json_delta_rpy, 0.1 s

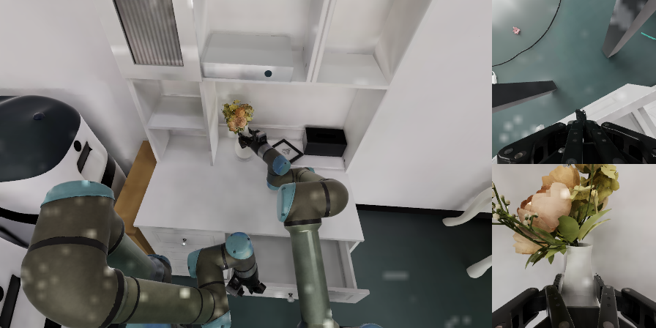R 870 104 168, 80 59 -11, 59 -81 0, 51. L 173 26 30, -13 -16 -98, 50 84 -21, 0. Camera -86 49 1044, 65 3 -76, 6 -100 2

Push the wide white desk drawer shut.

{"right": {"position": {"x": 0.6, "y": 0.4, "z": -2.9}, "grip": 0.12}, "left": {"position": {"x": -0.8, "y": 0.0, "z": -14.5}, "rotation": {"roll": 0.1, "pitch": 0.2, "yaw": -0.1}}}
